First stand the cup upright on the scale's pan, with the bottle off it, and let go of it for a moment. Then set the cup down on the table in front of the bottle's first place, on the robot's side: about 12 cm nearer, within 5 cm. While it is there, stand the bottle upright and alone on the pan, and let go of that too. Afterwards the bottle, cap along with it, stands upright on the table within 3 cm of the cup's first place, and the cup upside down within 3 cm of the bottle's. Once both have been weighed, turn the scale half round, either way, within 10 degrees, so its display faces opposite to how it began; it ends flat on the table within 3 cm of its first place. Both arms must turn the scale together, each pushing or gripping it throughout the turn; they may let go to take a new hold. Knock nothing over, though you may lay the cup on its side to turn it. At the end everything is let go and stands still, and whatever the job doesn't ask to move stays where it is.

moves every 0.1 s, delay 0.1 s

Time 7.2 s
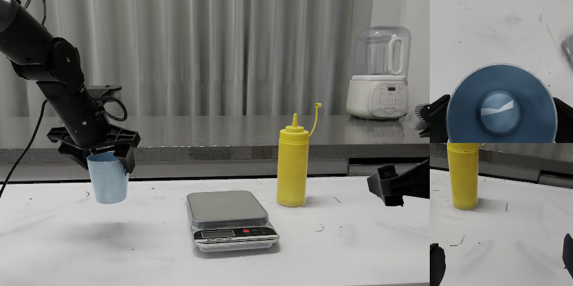C512 R574541377490533594598485515099 L455545403514582556597500475074

L540497511499510501490
L543498510499511501490
L529500507499508501490
L530500505499508501490
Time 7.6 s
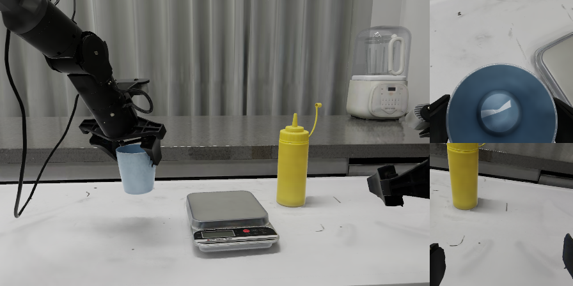C512 R574541377490533594598485515099 L468543408521581554593500464074

L535500504499509501490
L543498504500511501490
L532499502500508501490
L532499500500508501490
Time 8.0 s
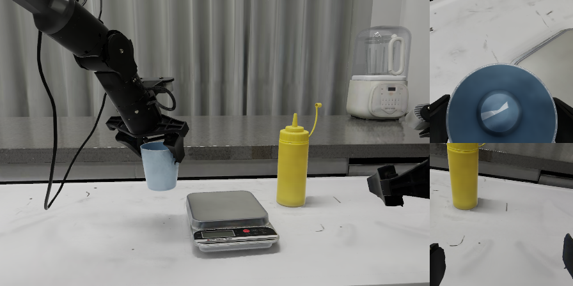C512 R574541377490533594598485515099 L479542410526582552590500455074

L536499499500509501490
L543498499500510500490
L532498499501508500490
L532499497501508500490
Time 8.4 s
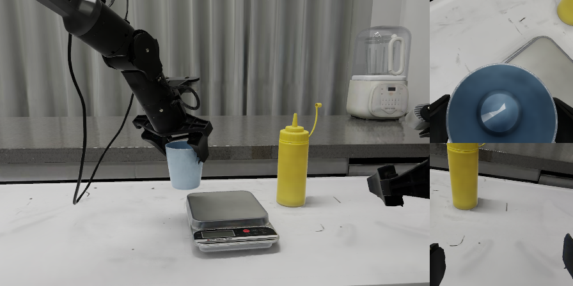C512 R574541377490533594598485515099 L491542411531582549585500447074

L535500494501508500490
L538499493501509500490
L530499494501507500490
L521503496501505500490
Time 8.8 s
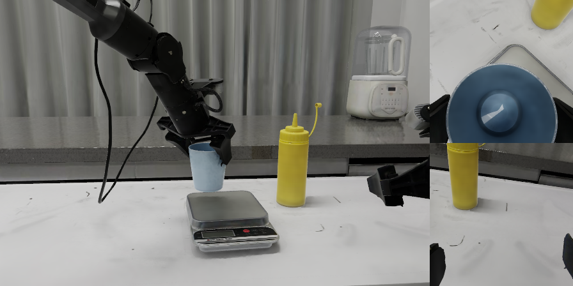C512 R574541377490533594598485515099 L502543410535582546580499440074

L516507496501504500490
L514508497501504500490
L514506498502504499490
L512501499503503499490
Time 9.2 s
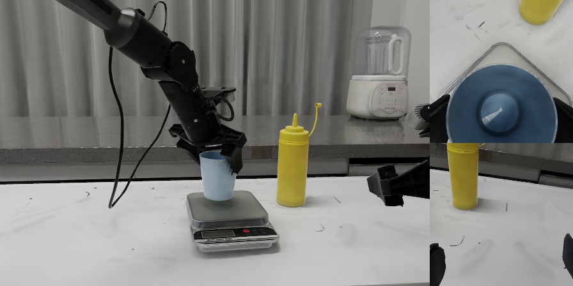C512 R574541377490533594598485515099 L506547409535583543578500437074

L509499500503502498490
L506500500503501498490
L504501501502501498490
L503503500
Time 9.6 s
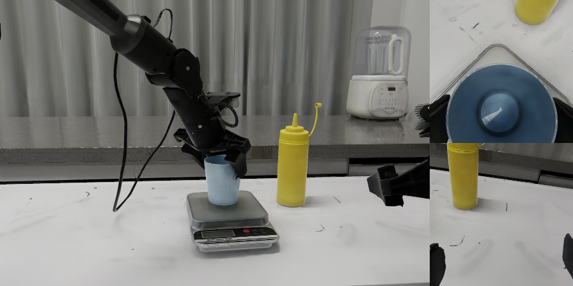C512 R574541377490533594598485515099 L508549410536583543577500436074

L502506498
L502503498
L501500498
L501499497
